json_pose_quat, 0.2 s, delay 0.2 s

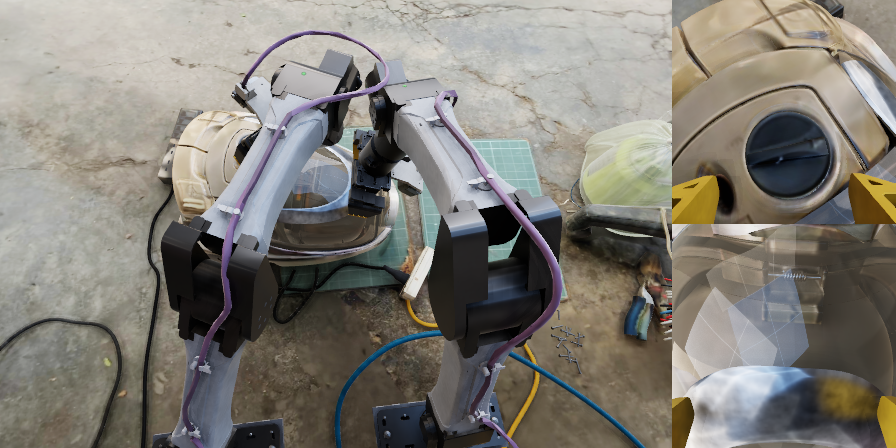R 420 -97 211, 7 29 -95, -98 19 -1, 92. L 474 68 275, 36 59 -72, 70 -68 -22, 62. Camera 104 -21 823, 36 -4 -93, -11 -99 0
{"right": {"position": [0.420, -0.097, 0.211], "rotation": [0.120, -0.629, 0.763, 0.091], "gripper": 0.092}, "left": {"position": [0.474, 0.068, 0.275], "rotation": [0.233, -0.869, -0.324, -0.293], "gripper": 0.062}}

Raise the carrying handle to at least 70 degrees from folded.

{"right": {"position": [0.417, -0.100, 0.205], "rotation": [0.116, -0.629, 0.763, 0.096], "gripper": 0.093}, "left": {"position": [0.450, 0.100, 0.316], "rotation": [0.098, -0.928, -0.247, -0.261]}}
